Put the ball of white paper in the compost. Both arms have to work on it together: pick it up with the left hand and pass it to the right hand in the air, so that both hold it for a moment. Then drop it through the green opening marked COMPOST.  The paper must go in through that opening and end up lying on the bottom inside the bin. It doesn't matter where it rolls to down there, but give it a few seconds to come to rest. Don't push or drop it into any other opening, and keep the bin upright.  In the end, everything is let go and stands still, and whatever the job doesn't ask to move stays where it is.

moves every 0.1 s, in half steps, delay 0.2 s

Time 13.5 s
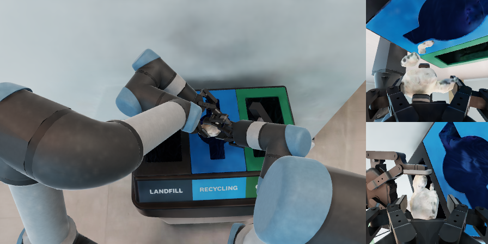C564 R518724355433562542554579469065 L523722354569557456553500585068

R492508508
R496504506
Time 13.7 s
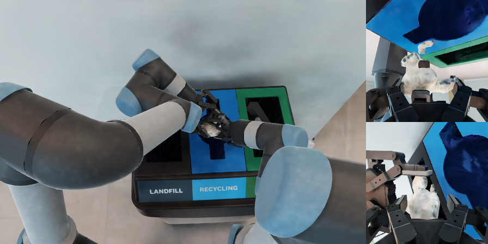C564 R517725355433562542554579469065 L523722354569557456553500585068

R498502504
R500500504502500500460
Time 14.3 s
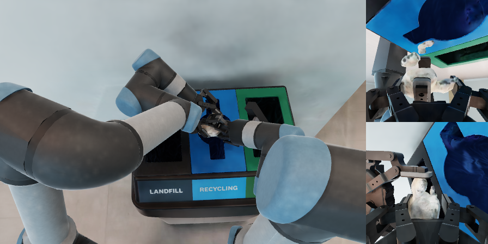C564 R517726356433561542554579470041 L523722354569557456553500585068

R500500500500500500460
R500500500500500500460
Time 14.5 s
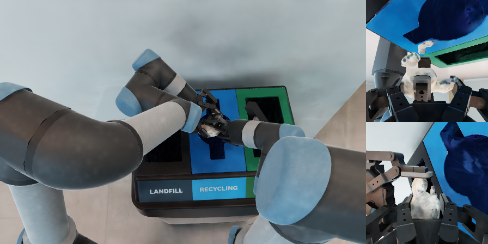C564 R517726356433562542554579470041 L523722354569557456553500585068

hold
hold
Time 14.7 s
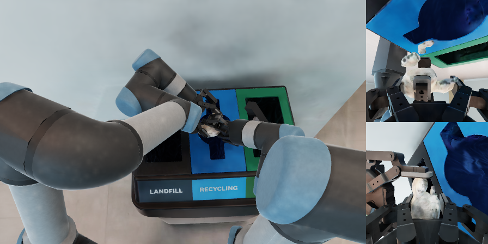C564 R517726356433562542554579470041 L523722354569557456553500585068

hold
hold
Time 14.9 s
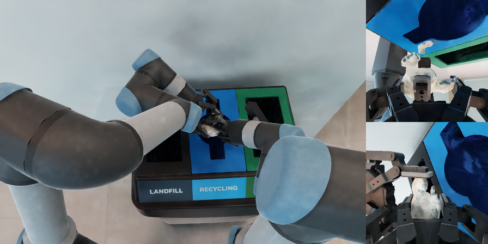C564 R517726356433561542554579470041 L523722354569557456553500585068

hold
L500500500500500500517
L500500500500500500517
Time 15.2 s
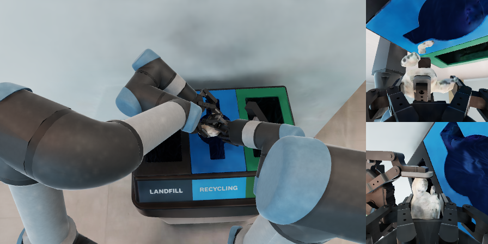C564 R517726356433561542554579470041 L523722354569557456553500585068

L500500500500500500517
L500500500500500500511
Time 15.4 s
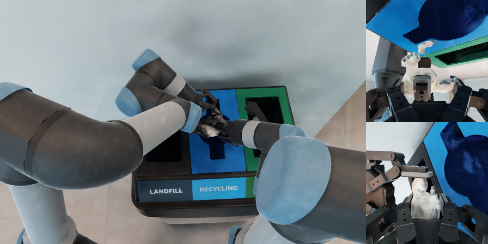C564 R517726356433562542554579470040 L523722354569557456553500585080

L496498502
L492494504
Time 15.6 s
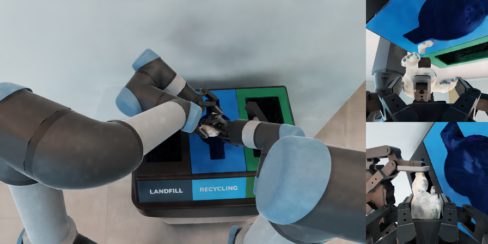C564 R517726356433562542554579470040 L523722354569557456553500585085

L486486509
L483480511
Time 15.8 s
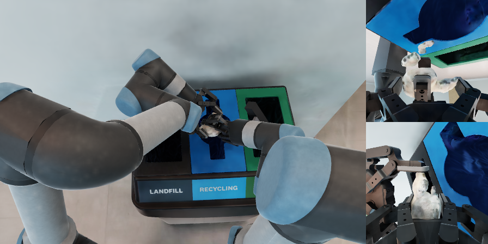C564 R517726356433562542554579470039 L522722354569557456553500585085

R502498498 L481476513
R506494498 L483478513
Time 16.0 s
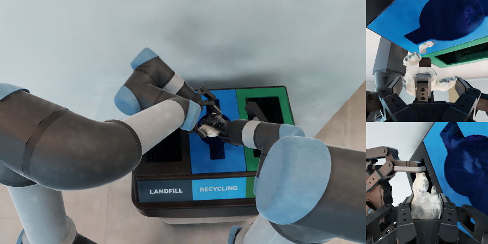C564 R517726356433562542554579470038 L521721355569557456553501585085

R506494498 L489482511
R508490496 L488482509
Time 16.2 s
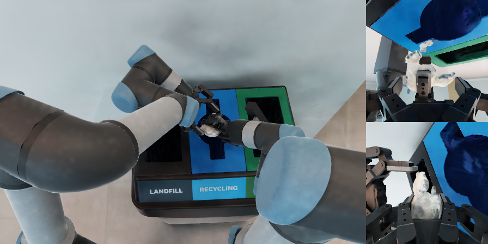C564 R517726356433562542554579470038 L519719356569557456553501585085

R512488493 L486478509
R516482491 L485472511
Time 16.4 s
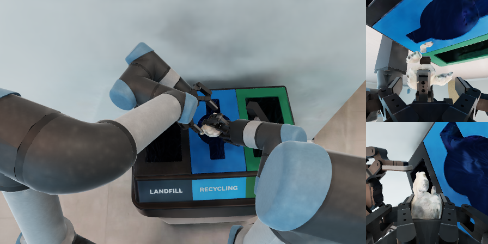C564 R517725356433562542554579470038 L518718357569557456553501585085

R516480493 L485470513
R512478493 L487468511
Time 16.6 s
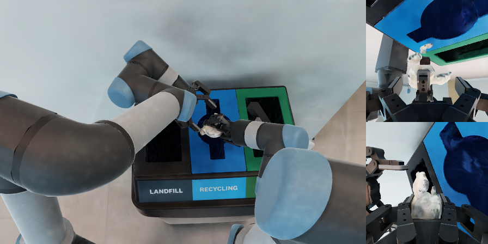C564 R519724355433562542554579470038 L517716358569557456553501585085

R512478495 L488468509
R510478495 L492470506
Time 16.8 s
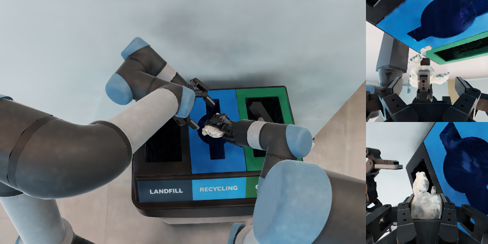C564 R520722354433562542554579470038 L515714359569557456553501585085

R512478495 L494476506
R506484498500500500464 L496484504
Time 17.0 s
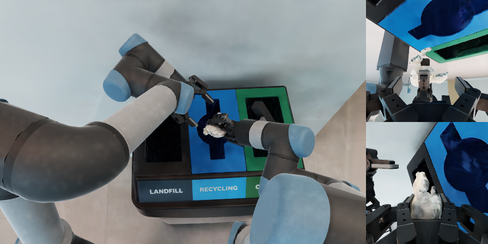C564 R521720353433562542554579470036 L515711359569557456553501585085

R504490502500500500466 L498492502
R500496504500500500466 L498496500
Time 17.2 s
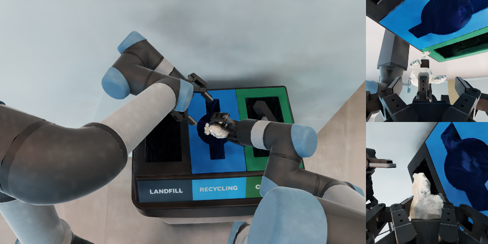C564 R521719353433562542554579469034 L514710359569557456553501585085

R502498504500500500466
hold
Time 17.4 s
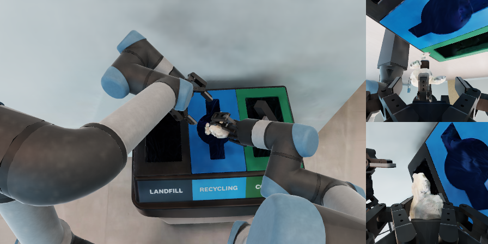C564 R521718353433562541554578469034 L514710359569557456553501585085

R502498502
R502496502
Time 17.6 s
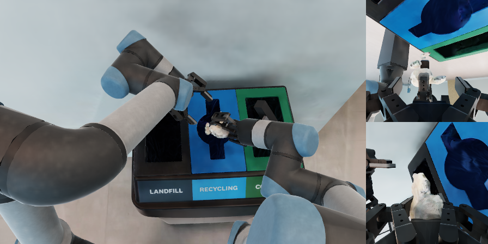C564 R521718353433562541554578469034 L514710359569557456553500585085

R502496502
R500498504
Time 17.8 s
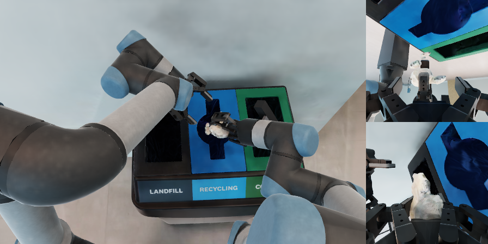C564 R521718353433562541554578469034 L514709359569557456553500585085

R500498504
R502498504
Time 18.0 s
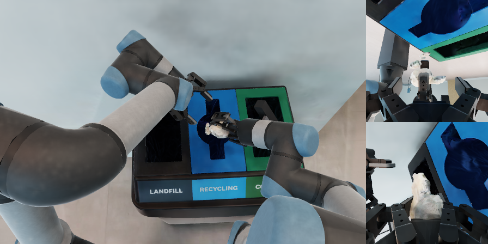C564 R521718353433562541554578469034 L514709359569557456553500585085

hold
hold
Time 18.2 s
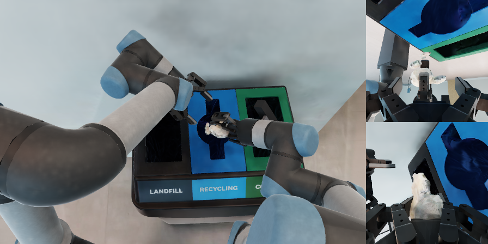C564 R521718353433562541554578469034 L514709359569557456553500585085

hold
hold
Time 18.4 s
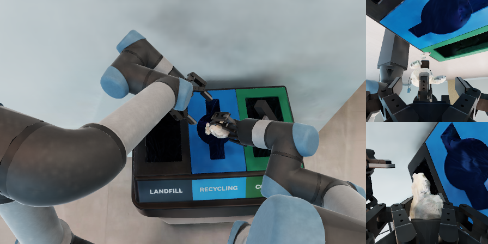C564 R522718353433562541554578469034 L514709359569557456553500585085

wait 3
R506506504500500498490
R521520511499496486490
R545542522496492470490
R572560530493486454490
